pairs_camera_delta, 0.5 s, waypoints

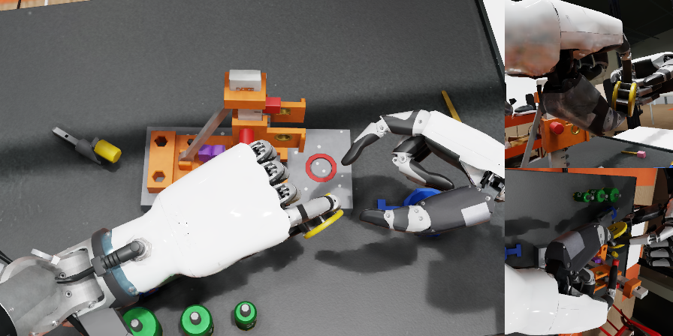R 90 15 607, -93 32 15, -29 -93 24, 41, tips 11 75 185, 0 132 184, -11 82 116, -28 85 117, -46 87 119. L 55 41 617, 74 -5 67, -58 45 68, 37, tips 6 -75 185, -4 -130 181, -16 -83 118, -33 -83 117, -51 -87 118. Camera 769, 0 -39 -92

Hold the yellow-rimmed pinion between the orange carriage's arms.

R: position x=+11 y=-10 z=-7 rotation rx=+4.7 ry=+1.0 rz=-6.5 grip=-3 thumb thumb_x=+0 thumb_y=+0 thumb_z=+0 index index_x=+0 index_y=+1 index_z=+0 | L: position x=+13 y=-11 z=+1 rotation rx=-3.8 ry=+2.5 rz=+4.5 grip=-37 thumb thumb_x=+0 thumb_y=+0 thumb_z=+0
